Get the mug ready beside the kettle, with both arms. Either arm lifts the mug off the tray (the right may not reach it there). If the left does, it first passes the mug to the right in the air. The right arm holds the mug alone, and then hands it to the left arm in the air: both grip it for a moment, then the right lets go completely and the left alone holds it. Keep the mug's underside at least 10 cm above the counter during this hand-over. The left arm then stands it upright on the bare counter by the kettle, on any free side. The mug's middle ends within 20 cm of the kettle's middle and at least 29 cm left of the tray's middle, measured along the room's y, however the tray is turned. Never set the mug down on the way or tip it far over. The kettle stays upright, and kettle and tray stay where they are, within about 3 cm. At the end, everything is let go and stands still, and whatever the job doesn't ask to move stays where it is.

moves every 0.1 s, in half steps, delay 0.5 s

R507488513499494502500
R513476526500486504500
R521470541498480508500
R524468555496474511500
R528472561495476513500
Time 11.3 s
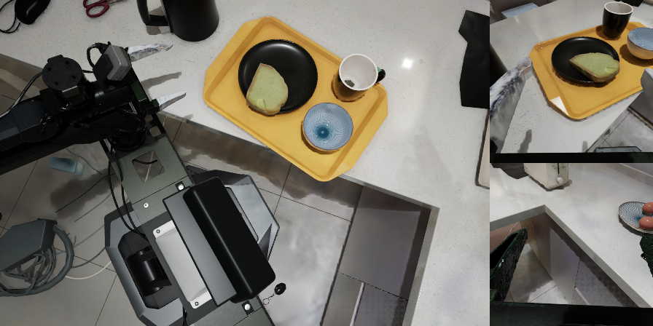C579 R544648182584515552552498415101 L464652325586520546547501412101

R523478574495472513500
R525484574493478512500
R526488572491480511500
R523494577491480511500
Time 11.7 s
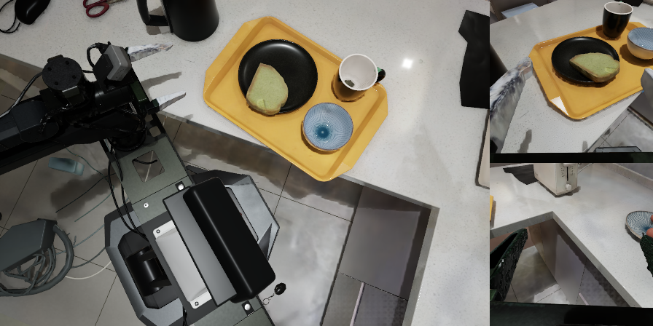C579 R548641187580515558558499419101 L464652325586520546547501412101

R523496577492484510500
R516500582492482510500
R512504585493482508500
R512508585493484508500
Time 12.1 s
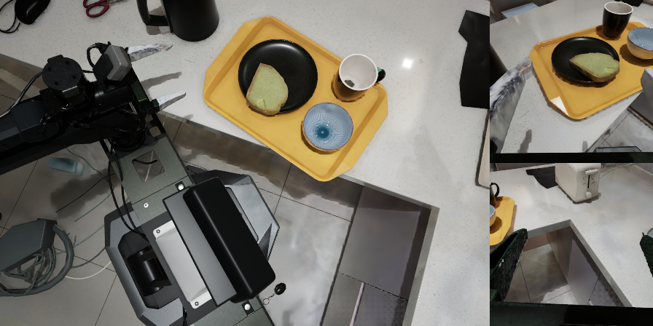C579 R552635200570519569570501429101 L464652325586520546547501412101

R511512584493484508500
R506514584494486506500
R504516583493486505500
R501520585493486505500
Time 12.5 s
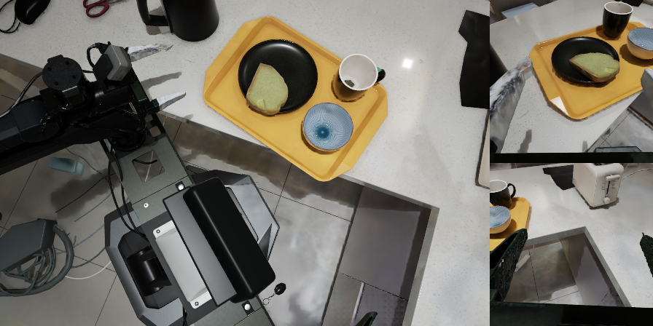C579 R556632213563522575577501436101 L464652325586520546547501412101

R501520585493488505500
R499524584493488505500
R497526583495490504500
R495530582495490504500
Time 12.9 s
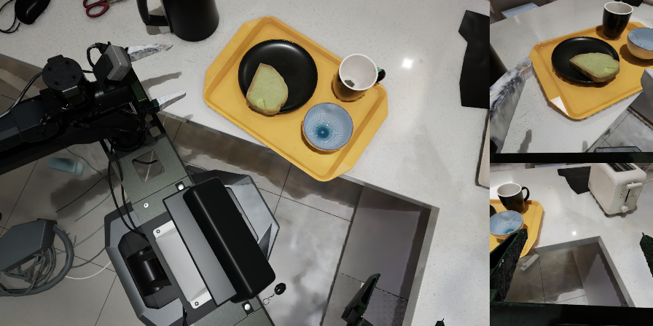C579 R558632227556525579582501442101 L464652325586520546547501412101

R493532583494490503500
R492534580494492503500
R492536580494492503500
R490540579494492503500
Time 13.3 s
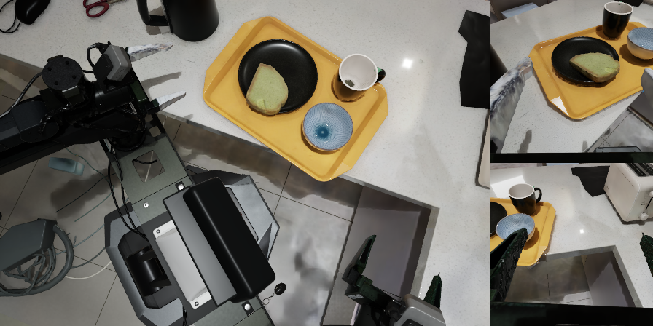C579 R558633242551527582585501447101 L464652325586520546547501412101

R490540579494492503500
R487544577495492502500
R487544577495492502500
R483548575494492503500
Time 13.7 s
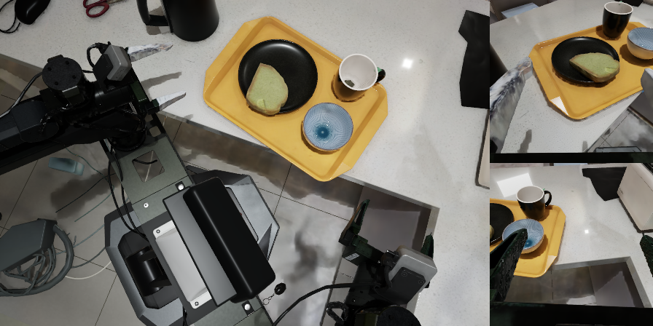C579 R558636256547528584587501451101 L464652325586520546547501412101

R484550574495494502500
R483552571495494502500
R483554571495492502500
R483554571496494503500
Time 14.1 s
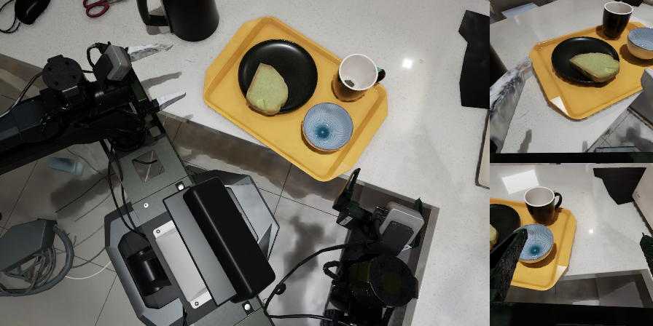C579 R557641269544530585589501454101 L464652325586520546547501412101

R484556569496494503500
R483560568495494502500
R484560566495494502500
R486562566496494503500
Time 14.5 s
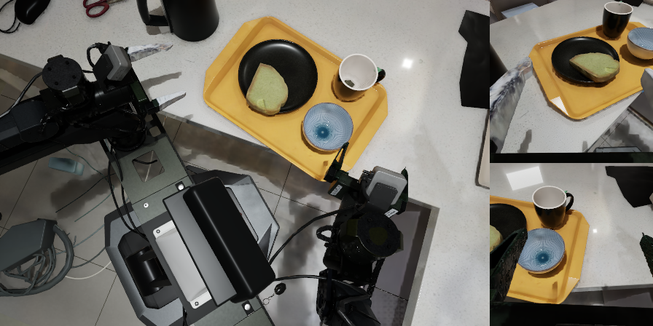C579 R555647282541531586590500457101 L464652325586520546547501412101

R487566564495496502500
R490566563495496502500
R489564560495496502500
R492550539
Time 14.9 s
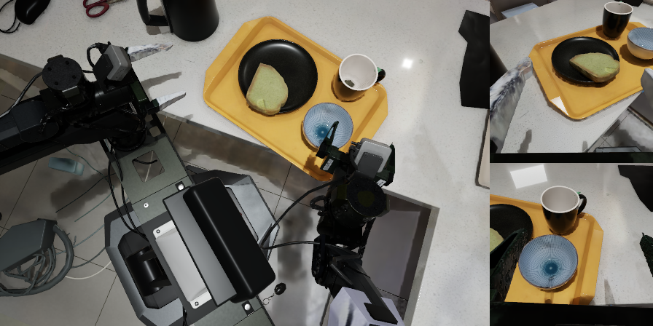C579 R553654295539532587591500459101 L464652325586520546547501412101

R495546534
R498540533
R499532534499496502500
R499534527
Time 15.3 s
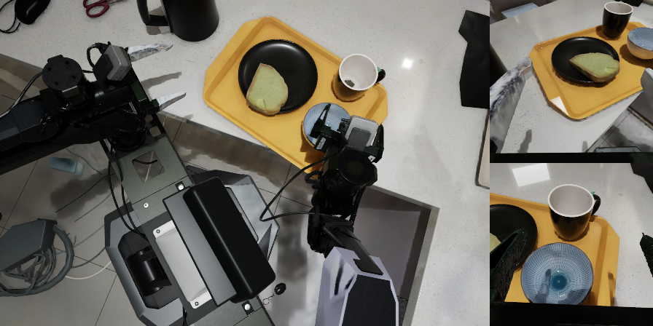C579 R553662306537533587592500461101 L464652325586520546547501412101

R500528521
R502524517
R504522514
R505520512
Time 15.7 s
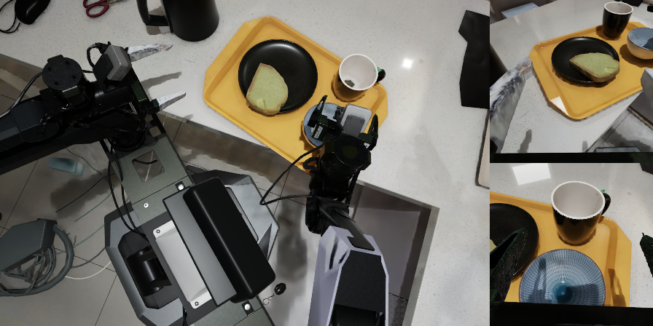C579 R553668312537533587592499461101 L464652325586520546547501412101

R505518512
R504518514
R501514510
R500512504
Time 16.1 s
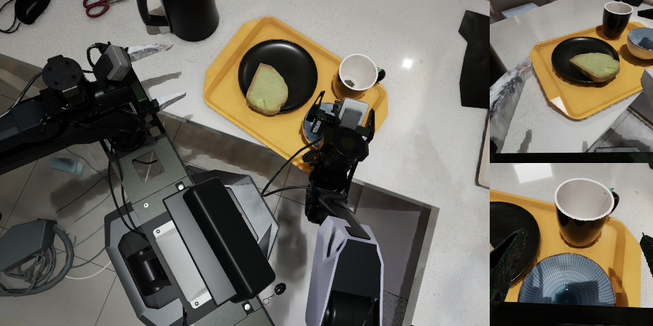C579 R553671316536534587593499462101 L464652325586520546547501412101

R499508502
R499506502
R499506502
R499504502
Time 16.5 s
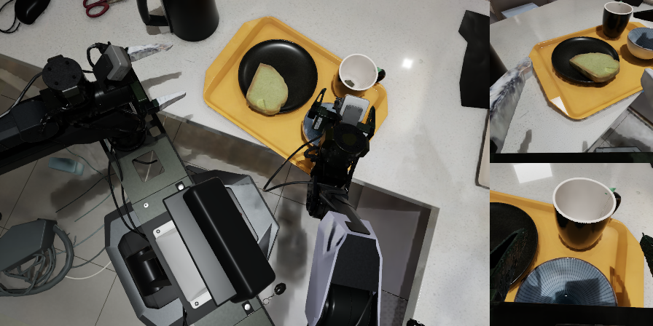C579 R554673318536534587592499462101 L464652325586520546547501412101

R499504502
R499504502
R497504501
R497504501
R500504500
hold
R500504500
R498504499
R504514509502498501500
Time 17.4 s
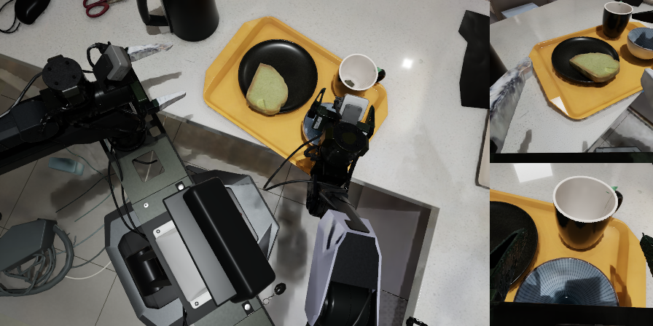C579 R554673318536534587593500462101 L464652325586520546547501412101

R509522517503496499500
R518538529503496499500
R523552536503496499500
R526556544
R523558545497498501500
R513542530
R509534528
R508526530
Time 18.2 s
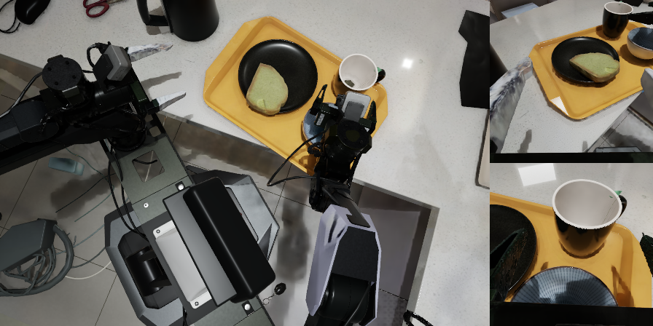C579 R557676323533530589594500465101 L464652325586520546547501412101

R510520531
R507522524
R505522519
R505520516
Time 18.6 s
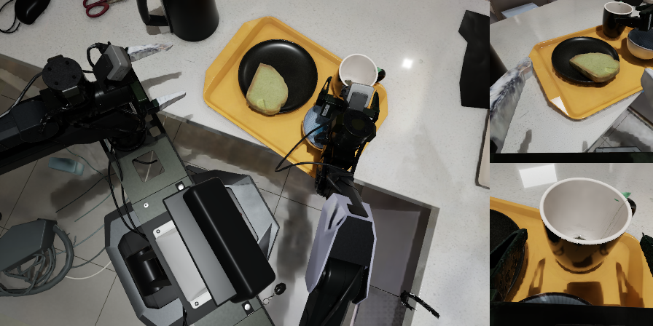C579 R560683330532532589594500466101 L464652325586520546547501412101

R504518514
R504516514
R504516514
R502514513
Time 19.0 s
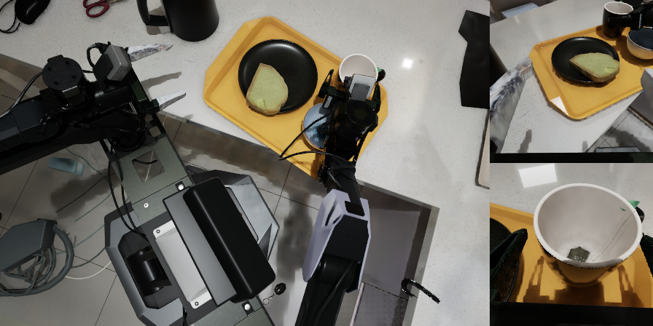C579 R562684335533531589594500466101 L464652325586520546547501412101

R501514507500498500469
R499514502500498500469
R500512500499500502481
R498508499499500502483
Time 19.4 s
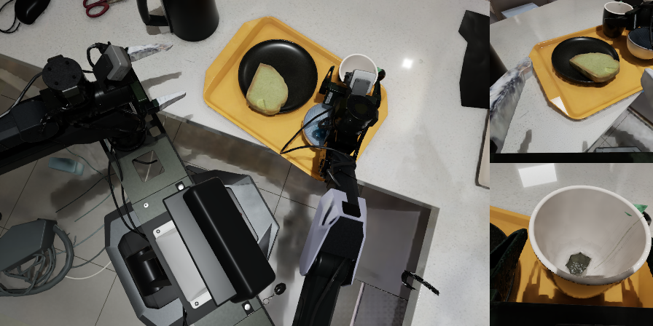C579 R563685338532531589594500466101 L464652325586520546547501412101

R498510499497500501483
R498508499497500501483
R498508499
R498510499
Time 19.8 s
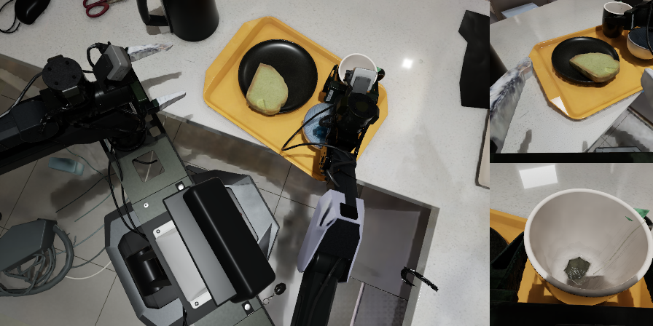C579 R564685339532530590594500466088 L464652325586520546547501412101

R498510499
R498510499
R498510499
R498510499
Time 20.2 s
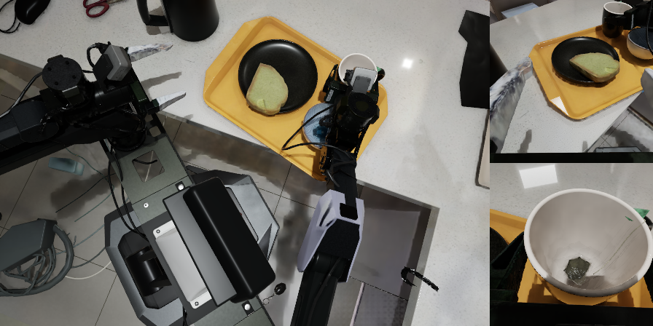C579 R564685339532530590594500466088 L464652325586520546547501412101

R498510499
R498510499
R497510498
R498510499
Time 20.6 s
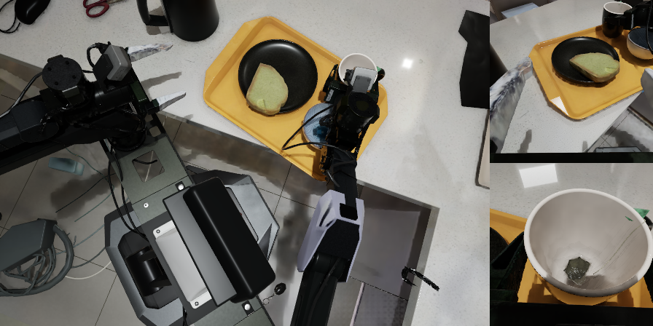C579 R564685339532531590594500466088 L464652325586520546547501412101

R498508499
R498508499
R498508499
R498508499
R497488496 L503496499492502502493
R497468494 L504494497483502506493
R493442492500498500490 L509490496478504511489
R492414493503496499490 L511486497475504511492
R495408497507496499490 L509490496478504511495
R491384500513494498490 L512488495480506512492
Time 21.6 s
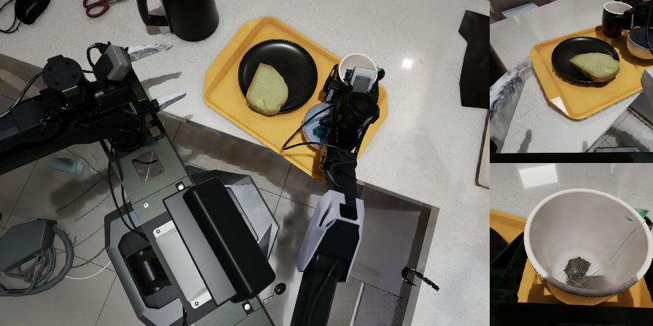C579 R564685339532531590594500466088 L464653326586521547548500412098

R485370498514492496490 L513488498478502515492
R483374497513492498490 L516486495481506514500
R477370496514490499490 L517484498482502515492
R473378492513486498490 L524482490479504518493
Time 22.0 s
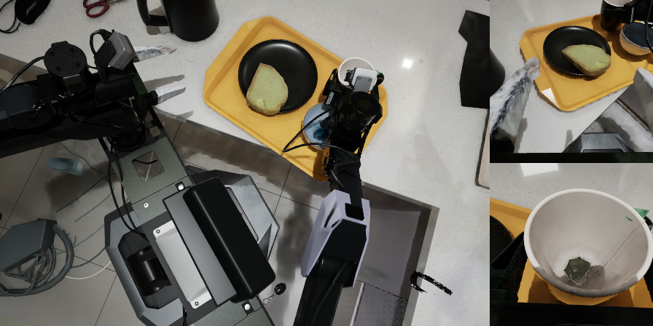C579 R563683336530538588595499468088 L466651325586533540545488412087

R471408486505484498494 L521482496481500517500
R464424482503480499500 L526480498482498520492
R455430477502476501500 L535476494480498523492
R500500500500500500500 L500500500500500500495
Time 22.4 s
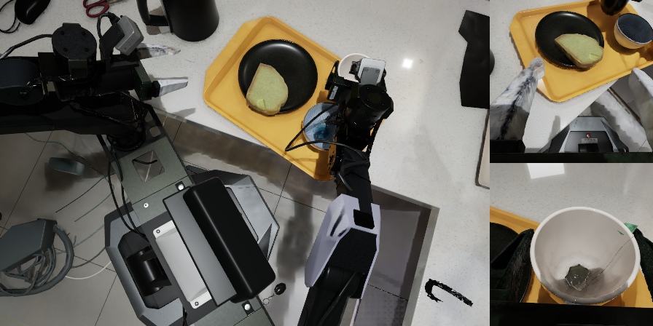C579 R560666335525533591596500473076 L468648324582546533546481413076

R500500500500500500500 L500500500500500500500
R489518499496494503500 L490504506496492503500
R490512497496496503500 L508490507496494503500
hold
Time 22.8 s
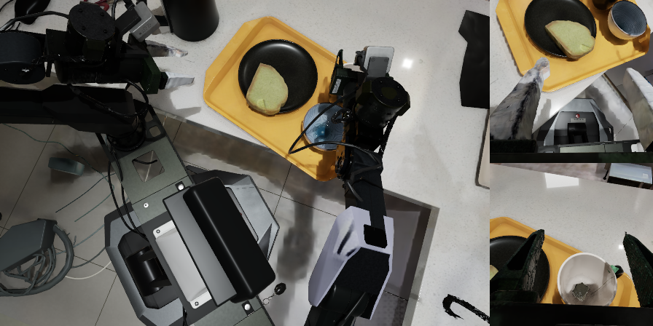C579 R553653332512532594599500487070 L472644325574561529553475419066

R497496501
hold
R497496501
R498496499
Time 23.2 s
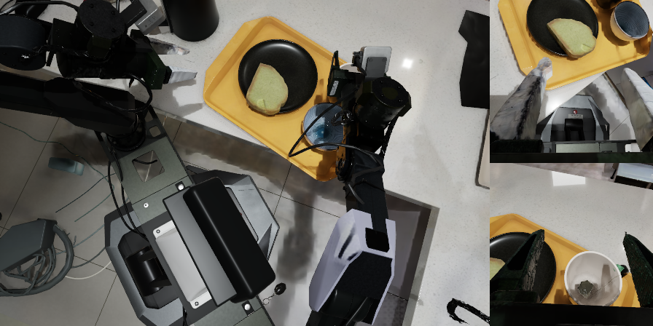C579 R553654332512533594599500487070 L472644325574561529553475419065

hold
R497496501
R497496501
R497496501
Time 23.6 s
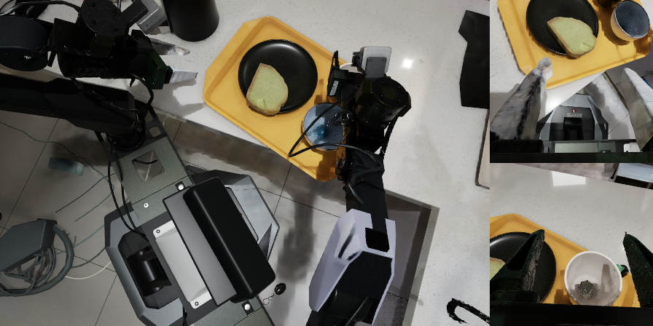C579 R553654332512533594599500487070 L472645325573562529553474419065

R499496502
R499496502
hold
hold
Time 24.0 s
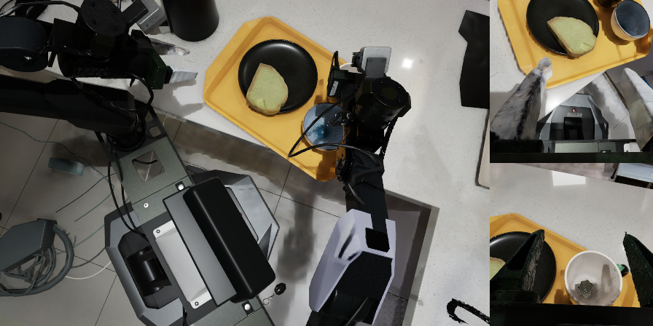C579 R553654332512533594599500487070 L472645325573562529553474419065

hold
R500506488500502500510
R502516476498506499510
R504528456497510501517
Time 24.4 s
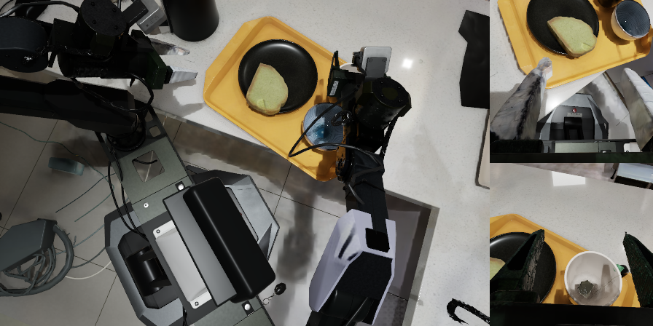C579 R553654332512533594599500487070 L472645325573562529553474419065

R503528445500512500512
R503530437498510499517
R504528440500510500511
R505514459500508500506
